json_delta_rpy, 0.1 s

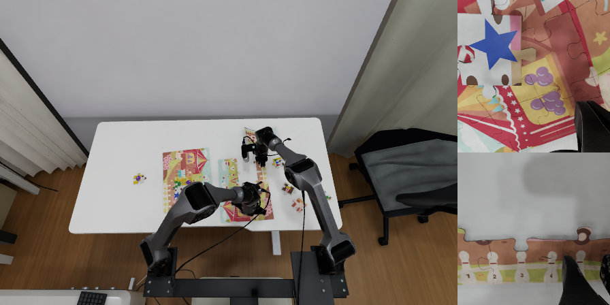R 456 -95 26, 2 0 -100, 100 5 2, 25. L 196 -29 27, 0 -1 -100, -33 -94 1, 0. Camera -142 33 1144, 50 2 -87, -1 -100 -2

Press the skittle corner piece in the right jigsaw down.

{"right": {"position": {"x": -0.2, "y": 0.1, "z": -3.6}, "grip": 0.00}, "left": {"position": {"x": -0.6, "y": -0.1, "z": -1.3}}}
